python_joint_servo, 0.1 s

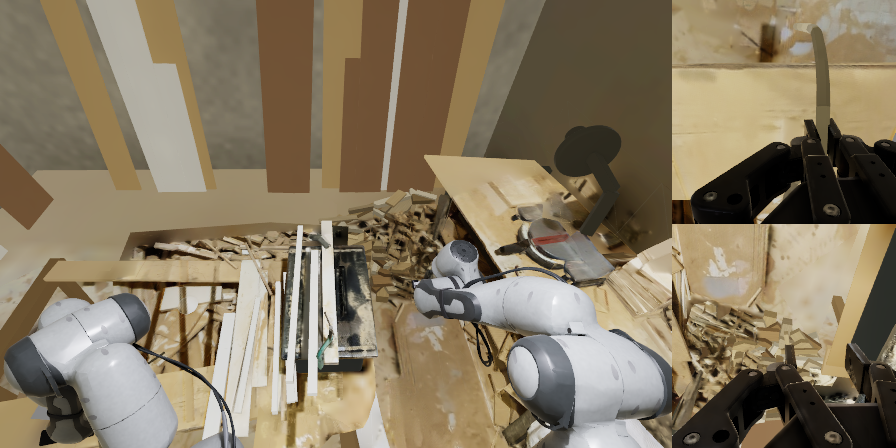R joints -30 11 33 -132 -13 159 2, 600 -263 166, 30 4 -95, -20 98 -2, 42. L joints 38 42 20 -127 -45 161 85, 212 758 -86, -1 0 -100, -23 97 0, 10. Camera -73 36 1136, 70 1 -71, 5 -100 3
right.servo_j([-0.528, 0.200, 0.578, -2.306, -0.227, 2.767, 0.034])
right.gripper.move(0.042)
left.servo_j([0.666, 0.734, 0.347, -2.223, -0.789, 2.818, 1.483])
left.gripper.move(0.010)

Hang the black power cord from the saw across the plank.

right.servo_j([-0.637, 0.225, 0.563, -2.293, -0.169, 2.722, -0.198])
left.servo_j([0.753, 0.856, 0.250, -2.143, -0.844, 2.894, 1.539])
left.gripper.move(0.000)
